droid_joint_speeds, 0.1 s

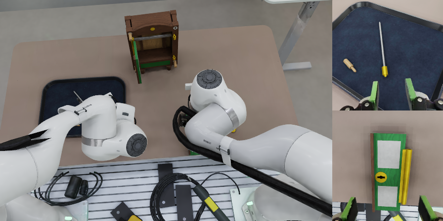R joints 21 -32 21 -156 14 127 31, 270 -163 89, 0 1 -100, 3 -100 -1, 85. L joints -27 -20 -30 -154 49 125 -120, 339 184 94, 60 42 -68, 54 -84 -4, 36. Camera -163 -29 1156, 43 -2 -90, -8 -100 -1

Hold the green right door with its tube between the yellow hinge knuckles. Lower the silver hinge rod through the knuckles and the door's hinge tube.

[-0.01, 0.00, -0.01, -0.01, 0.02, 0.01, -0.02, 0.00, 0.04, 0.18, -0.18, -0.02, 0.19, -0.13, -0.47, 0.57]
